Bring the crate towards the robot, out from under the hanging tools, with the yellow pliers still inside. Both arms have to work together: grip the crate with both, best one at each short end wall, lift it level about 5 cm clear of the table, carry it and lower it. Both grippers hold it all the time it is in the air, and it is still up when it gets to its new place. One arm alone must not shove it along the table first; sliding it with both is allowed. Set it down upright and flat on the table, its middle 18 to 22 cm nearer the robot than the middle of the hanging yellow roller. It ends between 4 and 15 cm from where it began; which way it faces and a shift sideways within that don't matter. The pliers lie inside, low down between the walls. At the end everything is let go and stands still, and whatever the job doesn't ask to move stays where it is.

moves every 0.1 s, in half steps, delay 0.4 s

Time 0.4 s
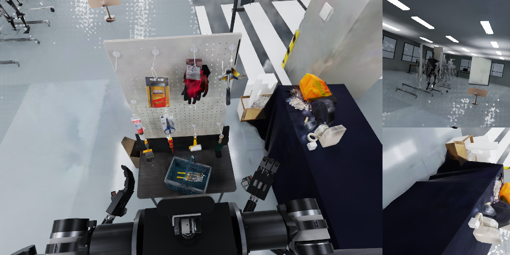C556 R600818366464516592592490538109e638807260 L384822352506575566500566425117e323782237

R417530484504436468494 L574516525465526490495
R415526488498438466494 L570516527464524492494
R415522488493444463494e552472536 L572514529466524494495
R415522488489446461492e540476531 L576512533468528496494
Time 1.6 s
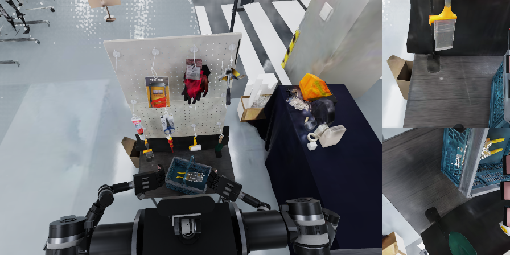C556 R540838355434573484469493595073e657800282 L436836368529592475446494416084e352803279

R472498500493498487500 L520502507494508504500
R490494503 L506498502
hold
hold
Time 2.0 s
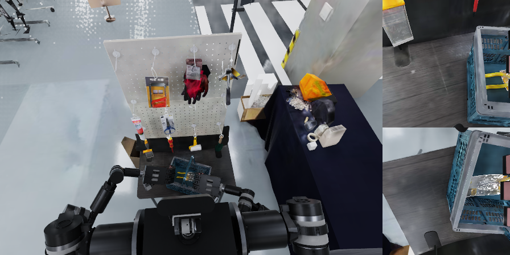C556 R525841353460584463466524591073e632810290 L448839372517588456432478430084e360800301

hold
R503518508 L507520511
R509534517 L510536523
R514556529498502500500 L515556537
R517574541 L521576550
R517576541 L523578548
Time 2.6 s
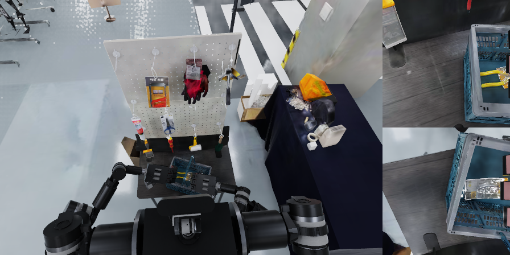C556 R524841354460584463466524591073e628811293 L449840374516588456431478431084e363799306

R513574541 L521574546
R504562532 L522562532
R496550526 L523550520
R487530517500500500478e478504504 L524532508498502500483
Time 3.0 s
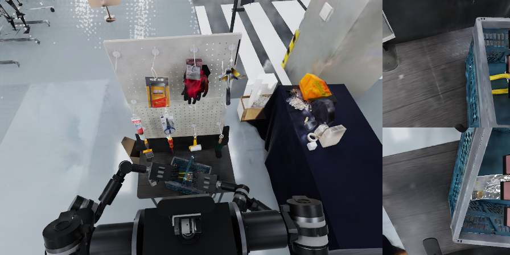C556 R527856362460584463466524591073e631810296 L453855384516588456431478431084e370798311

R481514509500500500478e472506496 L524514498498502500483
R484506503498502502486 L516506497500500500486
R492500503500500500484 L510502497500500500484
R494498502500500500494 L506500496500500500495
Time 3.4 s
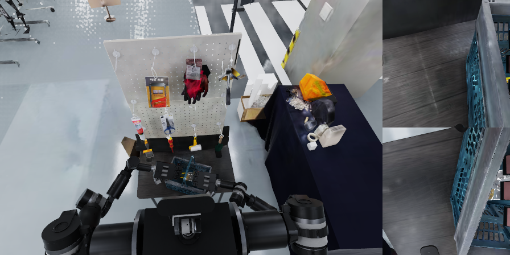C556 R527866368460584464467524591049e631809301 L457866389516588455431478431064e379796316

R496500502500500500491 L502500498500500500492
R498500500500500500493 L502500498500500500494
R498498500500500500493 L502500498500500500494
R498500500500500500492 L502500498500500500494
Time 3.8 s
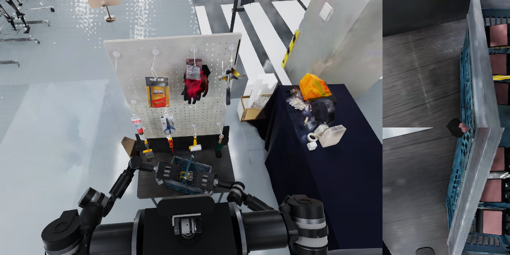C556 R524867369460584463467524591028e628809300 L460867389516588456431478431043e381796317

R498500500500500500493e491504489 L502500498500500498494
Re493504489
hold
hold
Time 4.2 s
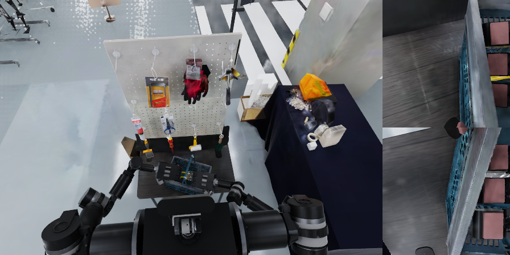C556 R524867369460584463467524591012e627810300 L460867388516588456431478431029e381796317

hold
hold
R498488500 L500490500
R498478500 L500480500
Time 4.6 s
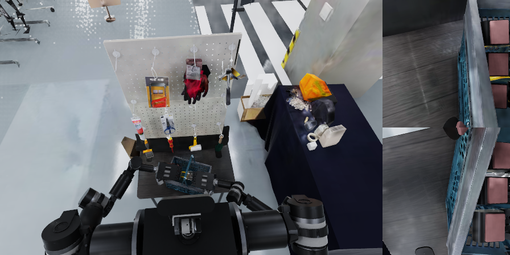C556 R524867369460584463467524591010e626810300 L460867388516588456431478431029e380796316

R498464502500498502500 L498464496500498500500
R498452502500496502500 L495452490500496500500
R496452504502490500500 L489456481502492500500
R494458506502486500500 L486462473500486500500
R491472507500484500500 L484476467500484500500
R491482507500484500500 L482486465502484500500
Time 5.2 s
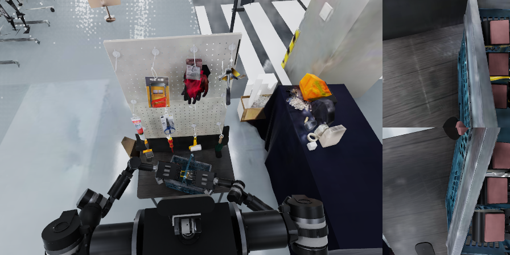C556 R524860369460583462465525590010e627809302 L459859387517588455432478430029e377798314

R489492507500484500500 L483496459500484500500
R489498507500482500500 L483500459500482500500
R489498507500482500500 L485502459500482500500
R487498507500482500500e488488529 L487502461500482500500
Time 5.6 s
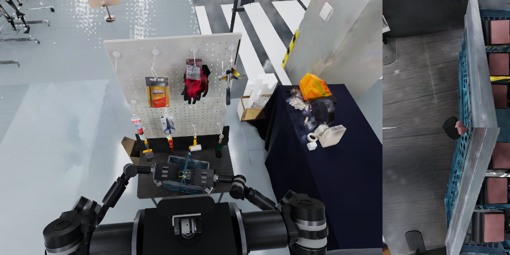C556 R522853370465584458455524586010e629806311 L456853381522588458441478422029e370802304

R487500507500482500500e480492523 L487502463500484500500
R485498507500484500500 L488502465500484500500
R489498507500488500500 L492502473500488500500
R492498503500492500500 L495502480500492500500
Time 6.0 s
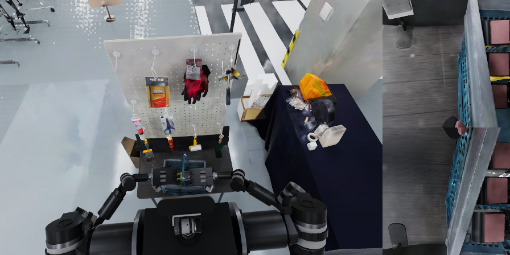C556 R519853371472584454443524578010e630802320 L453853372528588462453478415029e367806291

R496498502e488504497 L499502490
Re491506491
hold
hold
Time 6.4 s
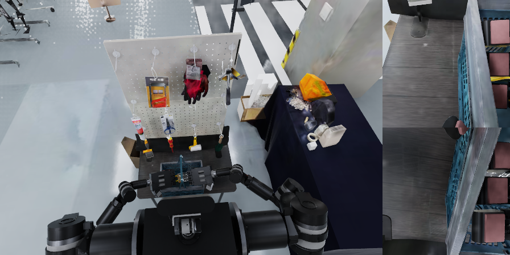C556 R517853372476584451435524572010e627800324 L450853367532588465461478410029e367809282

hold
R498512500 L500510498
R498522500 L500522498
R498532498 L500534498
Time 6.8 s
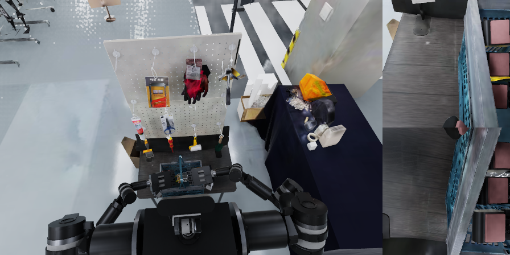C556 R517853372477584451435524572010e626801324 L450853366532588465462478410029e367809280

R498540498 L500542498
R500540498e483512481 L500540498
R500536498e483512481 L502536498
R498524496 L502524498
R498516498 L500516498
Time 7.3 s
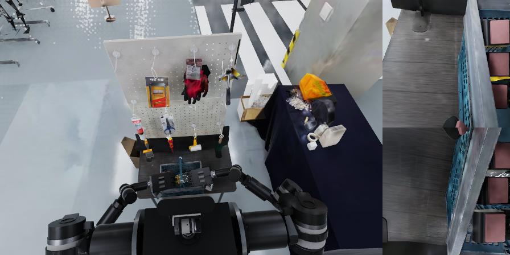C556 R517860372477584451435524572010e625802322 L450860366532588465462478410029e367809279

R498512498 L500512500
R500508498 L500508500
R500506500 L502506500
R498506500 L502506500
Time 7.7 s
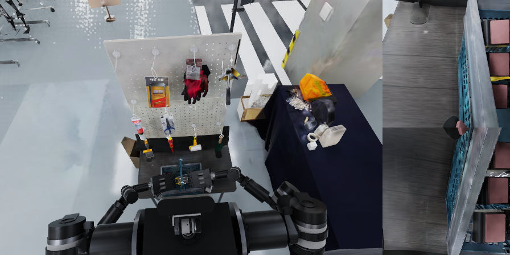C556 R517866372477584451435524572010e623803320 L450866366532588465462478410029e367809279

R498504498e491506489
Re493506489
hold
hold
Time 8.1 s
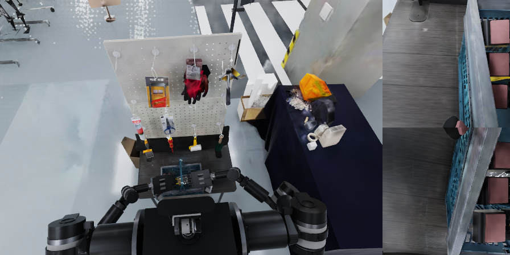C556 R517867372477584451435524572010e622803320 L450867366532588465462478410028e367810279

R500500500500500500526 L500500498500500500522
R502500500500500500526 L498500498500500500522
R508500499498500500531 L492500499500500500527
R514500499498500500523 L486500499500500500521
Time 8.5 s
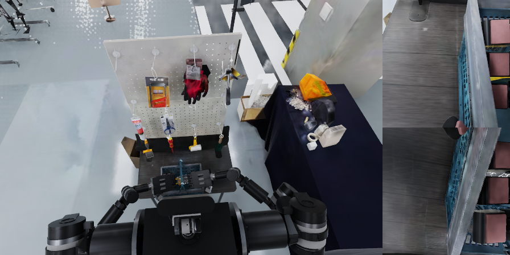C556 R517868372477584451435524572010e621804319 L450867366532588465462478410028e367809279

R516488501500500500517 L484488497500500500516
R518478501500500500511 L482478499500500500509
R512454497 L488452495
R507432492 L495428490
